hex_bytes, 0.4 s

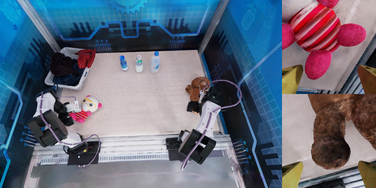R 342 868 328, 5 98 19, 96 1 -27, 86. L -452 901 303, 16 98 -12, 42 -18 -89, 84. Camera 978, -1 89 46, 100 1 0

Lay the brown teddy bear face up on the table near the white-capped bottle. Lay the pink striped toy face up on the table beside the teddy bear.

80680C9868007FE7F61458007FF92480D7FD7F015E
